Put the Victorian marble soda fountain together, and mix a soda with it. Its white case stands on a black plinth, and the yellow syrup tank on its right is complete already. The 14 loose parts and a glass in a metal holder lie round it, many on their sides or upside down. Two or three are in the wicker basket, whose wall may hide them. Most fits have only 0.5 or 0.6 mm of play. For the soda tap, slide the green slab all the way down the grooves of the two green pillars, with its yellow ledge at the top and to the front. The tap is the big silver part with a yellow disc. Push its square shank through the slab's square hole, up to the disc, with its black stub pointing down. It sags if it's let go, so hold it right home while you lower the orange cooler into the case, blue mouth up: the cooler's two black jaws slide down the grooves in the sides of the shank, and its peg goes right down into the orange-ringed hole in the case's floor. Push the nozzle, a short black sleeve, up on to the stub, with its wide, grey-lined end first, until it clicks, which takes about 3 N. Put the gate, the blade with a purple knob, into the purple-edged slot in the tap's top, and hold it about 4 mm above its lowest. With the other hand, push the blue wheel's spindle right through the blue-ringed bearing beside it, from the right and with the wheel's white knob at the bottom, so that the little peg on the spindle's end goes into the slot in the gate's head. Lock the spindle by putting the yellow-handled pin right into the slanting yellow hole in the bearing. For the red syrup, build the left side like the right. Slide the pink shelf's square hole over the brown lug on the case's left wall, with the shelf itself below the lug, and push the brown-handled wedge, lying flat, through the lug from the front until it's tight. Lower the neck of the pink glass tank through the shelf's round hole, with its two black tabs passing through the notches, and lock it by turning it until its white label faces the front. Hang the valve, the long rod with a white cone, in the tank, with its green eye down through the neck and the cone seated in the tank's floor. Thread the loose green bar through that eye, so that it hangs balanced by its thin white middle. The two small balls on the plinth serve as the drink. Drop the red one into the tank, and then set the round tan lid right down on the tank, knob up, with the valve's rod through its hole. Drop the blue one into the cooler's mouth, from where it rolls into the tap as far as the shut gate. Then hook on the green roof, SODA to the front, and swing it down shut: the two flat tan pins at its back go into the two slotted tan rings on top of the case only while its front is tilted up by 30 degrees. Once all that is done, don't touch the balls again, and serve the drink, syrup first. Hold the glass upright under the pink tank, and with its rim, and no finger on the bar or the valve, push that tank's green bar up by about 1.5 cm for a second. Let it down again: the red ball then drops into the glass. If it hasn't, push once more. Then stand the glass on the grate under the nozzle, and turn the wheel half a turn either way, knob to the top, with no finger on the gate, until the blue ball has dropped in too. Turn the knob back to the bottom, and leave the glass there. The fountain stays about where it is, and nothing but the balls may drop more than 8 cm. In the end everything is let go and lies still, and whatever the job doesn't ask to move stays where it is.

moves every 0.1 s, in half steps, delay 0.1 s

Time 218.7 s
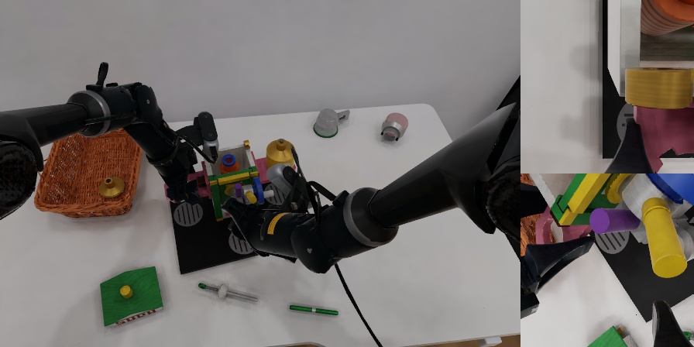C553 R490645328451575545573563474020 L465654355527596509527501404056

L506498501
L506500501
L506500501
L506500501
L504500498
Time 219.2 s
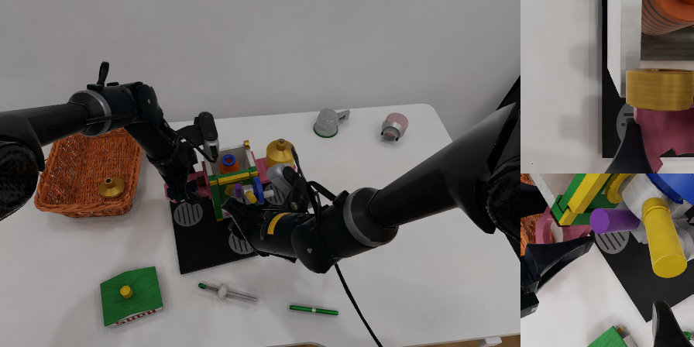C553 R490645328451575545573563474020 L465654355527596508527501404056

L504500498
L504500498
L504500498
L504500498
L504500498
L504500498
L504500498
hold
L500500498
L496498500
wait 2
L498500500500500500514
L498500500500500500510
L498500500500500500508
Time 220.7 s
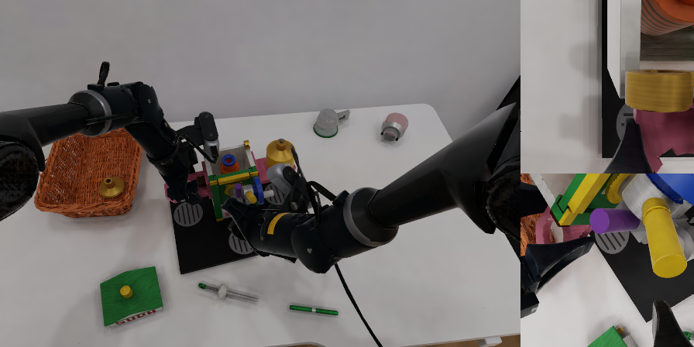C553 R490645328451575545573563474020 L466654355527596508527501404061

L485500505
L479500506
L481502504
L481494504
L482486502
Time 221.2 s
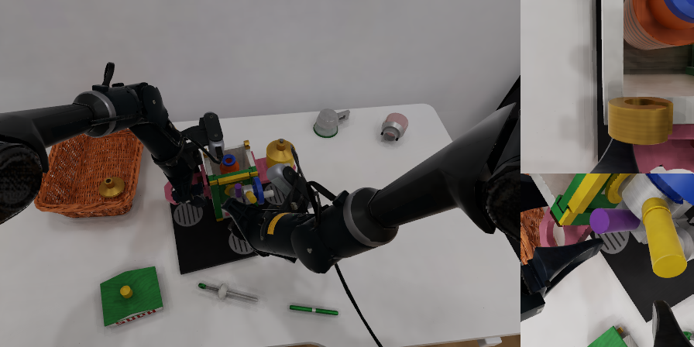C553 R490645328451575545573563474020 L468654355528596508526501404065

L484470498
L483456494
L483460492
L485470490
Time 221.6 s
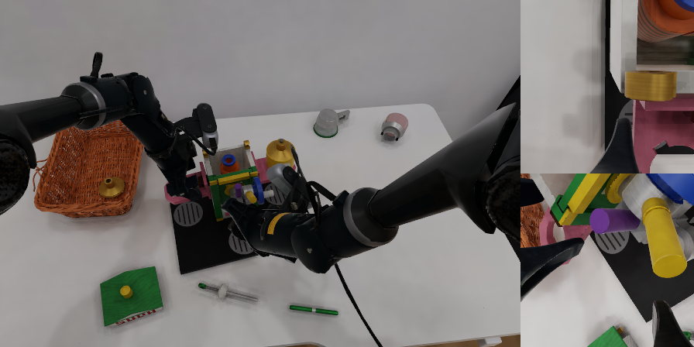C553 R490645328451575545573563474020 L466649356528595510527502404065

L487488491
L489498491
L491502493
L491504493
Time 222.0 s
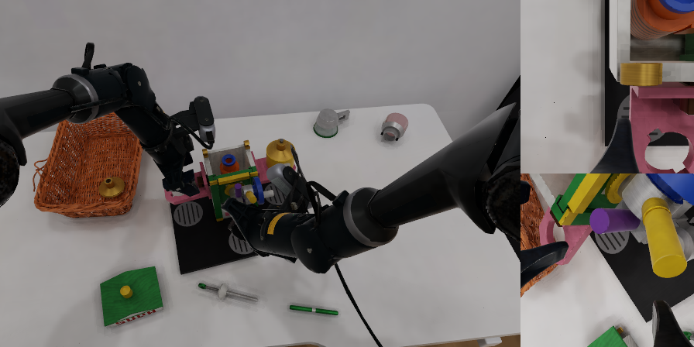C553 R490645328451575545573563474020 L465646355528595510527502404065

L491504493
L491504493
L493502493
L496500496
L498500500
hold
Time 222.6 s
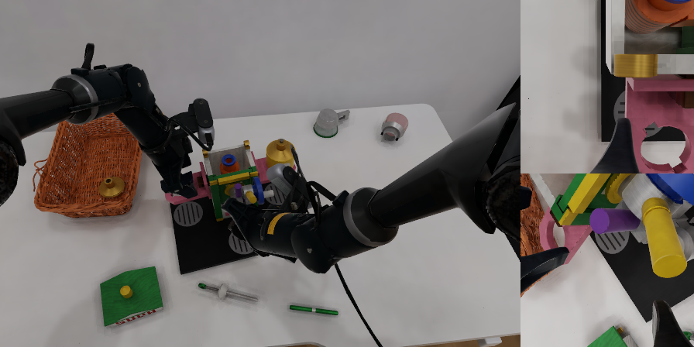C553 R490645328451575545573563474020 L464646354527596509527501404065

hold
R516508506505498494500
R531516511509496487500
R570534525521496472500
R605546539528498461500
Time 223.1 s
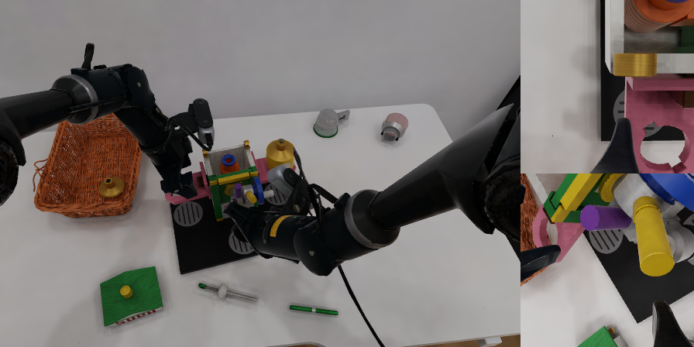C553 R492646328453575546576561478020 L464646354527596509527501404065

R631548554531508453500
R643546559529516451500
R648538566525532452506
R652532568523542454506
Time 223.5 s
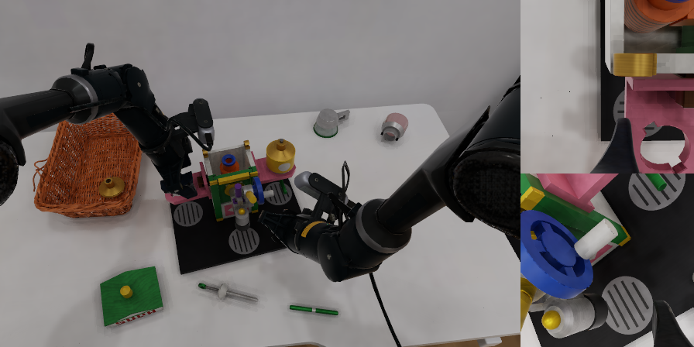C553 R512654335474577559588543483021 L464646354527596509527501404065

R654530566518556458506
R656530564516562461500
R654532564516564465500
R652532562516562465500
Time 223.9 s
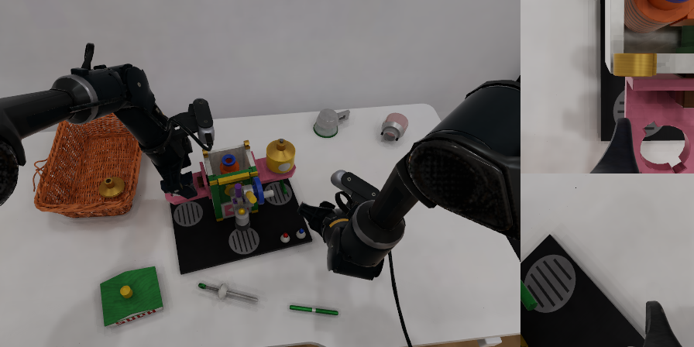C553 R536661344510573568588525460028 L464646354527596509527501404065

R649534556516552465500
R646534551514544465500
R615526538511530473500
R583516529508520479500
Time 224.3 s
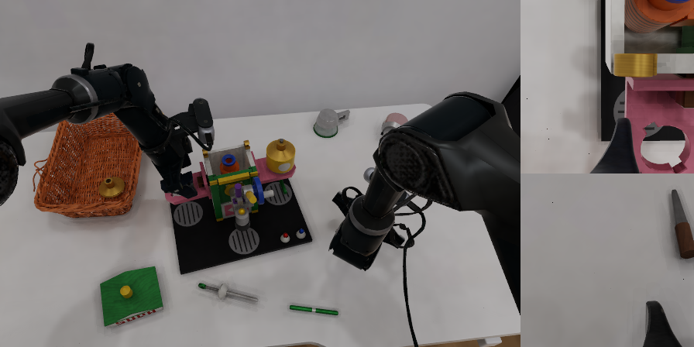C553 R559668353541563566578513439028 L464646354527596509527501404065

R544504519505510486500
R521498512505506492500
R509496507
R506496505
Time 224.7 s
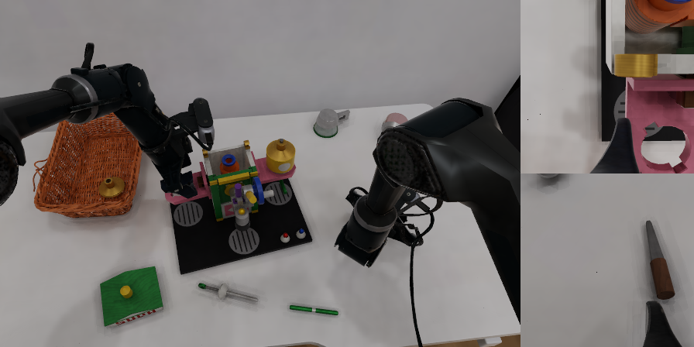C553 R566670355549559565576509435028 L464646355527596509527501404065

R506496505
R506496505
R504496504
R504498502
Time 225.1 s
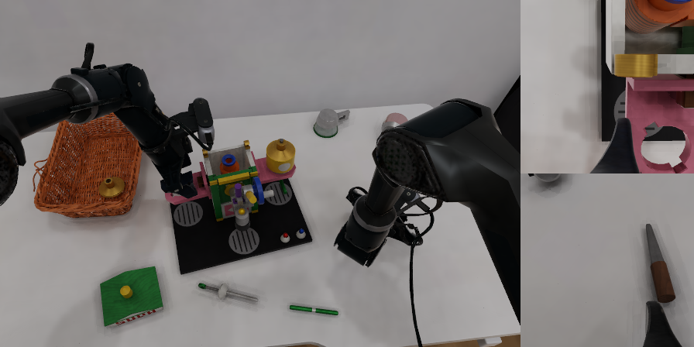C553 R566669355550558565575509435028 L464646355527596509527501404065

hold
hold
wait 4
R498500502496500498500
R498502504495500493500
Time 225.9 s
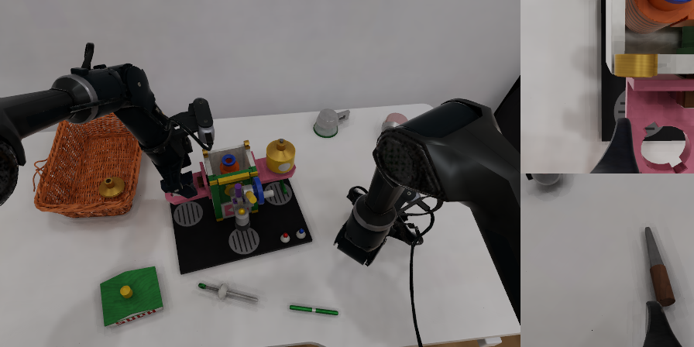C553 R567669356550557565575509434028 L464646355527596509527501404065

R499506506491500489505
R503512508487500487505
R509518515489500489500
R512522517491500493500
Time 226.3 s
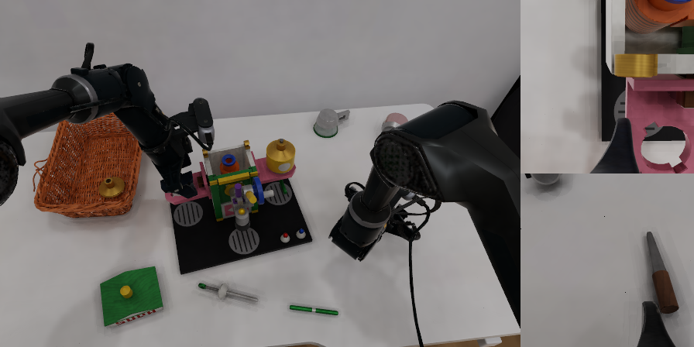C553 R567670357554556562575501434032 L464646355527596509527501404065

R513520513494500497500
R511520511
R507518511
R505516513
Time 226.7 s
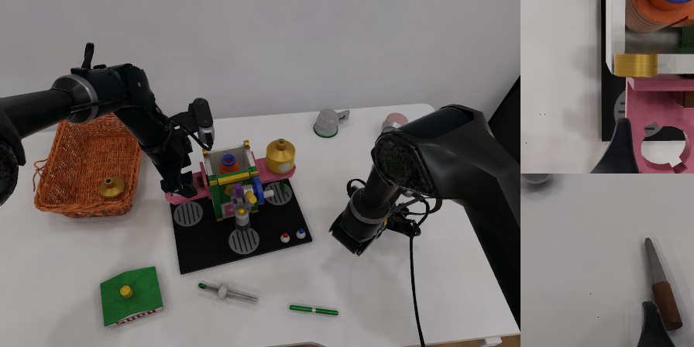C553 R571672360557556560574498433032 L464646355527596509527501404065

R503516512
R501514510
R499514510
R499512510
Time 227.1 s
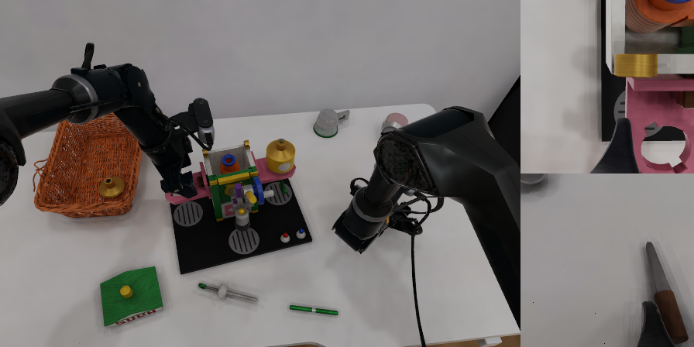C553 R572674361557556560574497432032 L464646355527596509527501404065

R497510506
R494508503
R492506501
R492506501
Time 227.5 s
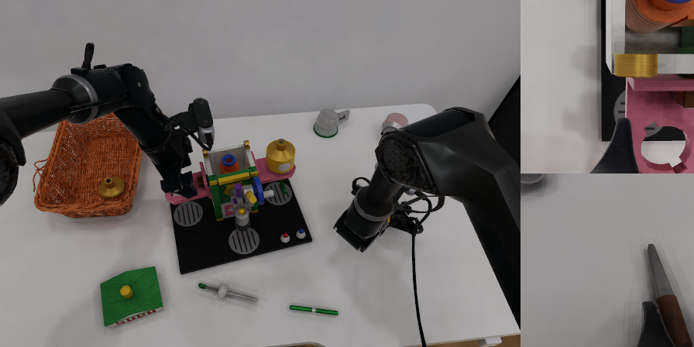C553 R573674362557556560574497432032 L464646355527596509527501404065

R492506501
R494504501
R496502502
hold
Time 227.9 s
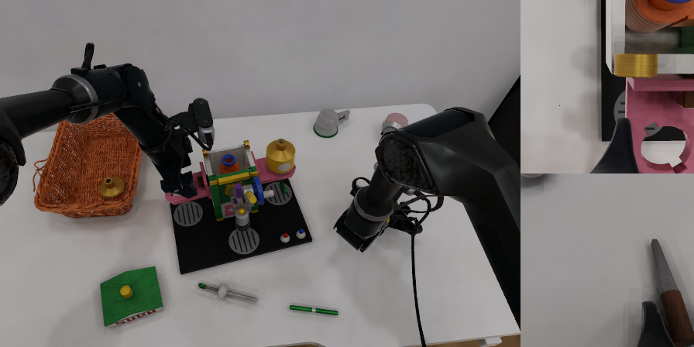C553 R572675362556557560574498433032 L464646355527596509527501404065

hold
hold
R498500500500500500469
R496500500500500500469
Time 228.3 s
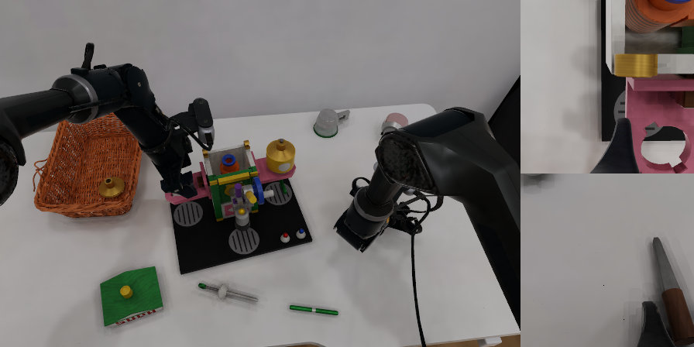C553 R572675362556557560575498433025 L464646355527596509527501404065

R496494500500500500483
R498488500500500500489
R498466500500500500489
R500442498500500500489
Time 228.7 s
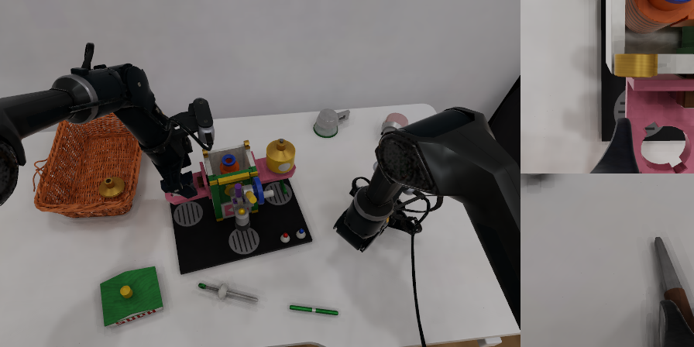C553 R572675362555557560575497434012 L464646355527596509527501404065

R502420496
R503410494
R503426492
R503446492
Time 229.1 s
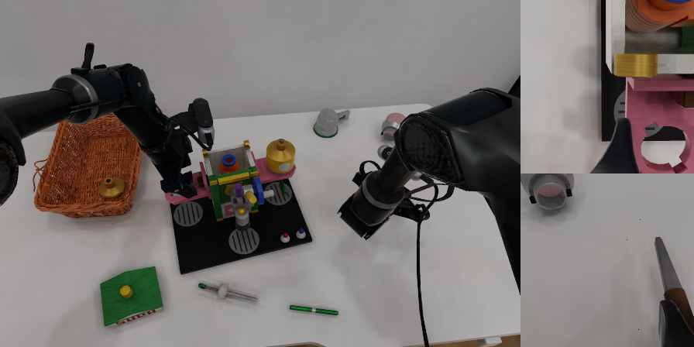C553 R571663363555557561575498434012 L464646355527596509527501404065

R503472492
R503486492
R501494492
R501494492
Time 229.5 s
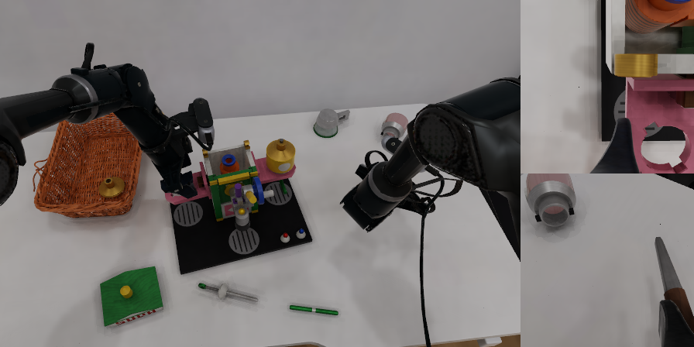C553 R572658363555557561575498434012 L464646355527596509527501404065

R503494494
R501494494
R500496496
R500498498
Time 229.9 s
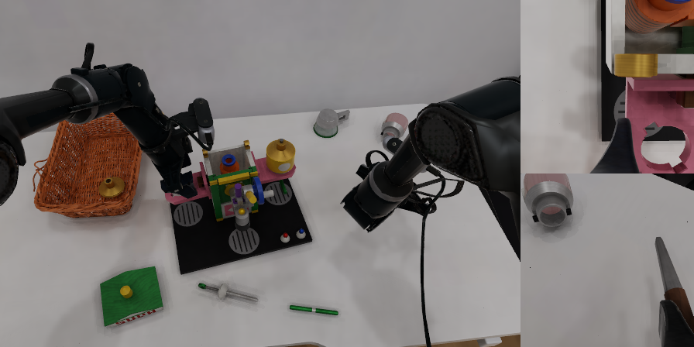C553 R572658363555557560575497434012 L464646355527596509527501404065

R500498498
hold
hold
hold
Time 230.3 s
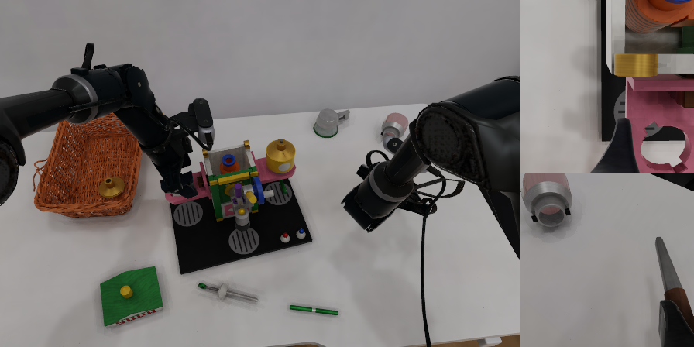C553 R572658362555557560575497434012 L464646355527596509527501404065

hold
R492484497502498500490 L497498492496492496500
R484470494502494498490 L493496485491484491500
R466434482504486496490 L489490467478466480500
R450406475507478495490 L489480455469450471500
R433388467507468491490 L491472449462438462500
